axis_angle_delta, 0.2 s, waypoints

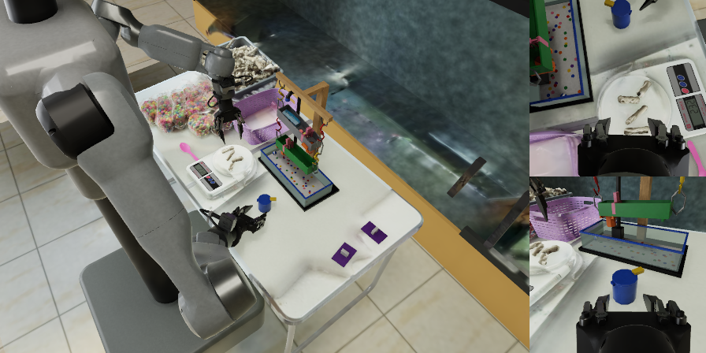R 349 -119 40, 77 39 -50, 46 -89 1, 56. L 417 155 105, -4 -27 -96, -99 17 -1, 62. Camera -15 -706 1059, 35 53 -77, 83 -55 0

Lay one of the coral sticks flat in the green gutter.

right position: -0.2 0.0 -0.1
left position: -0.1 0.2 -0.4; rotation: 0.89 0.38 0.24 0.6; gripper: 6.3
